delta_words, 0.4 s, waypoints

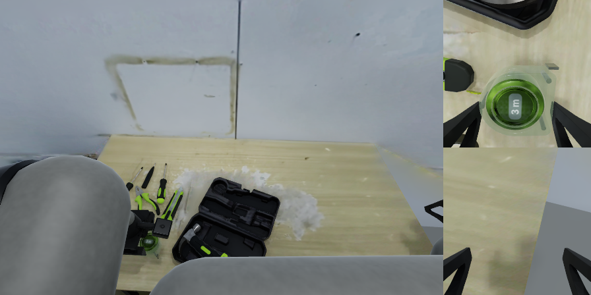R 594 551 296, -10 82 57, 98 -1 17, 89. L -231 641 245, 17 99 -1, -10 1 -99, 66. Base. Camera 699, -1 72 69, 100 2 0

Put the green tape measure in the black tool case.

R right 0 L right 32 up 39 near 6 cw 3 close 41 B500500500
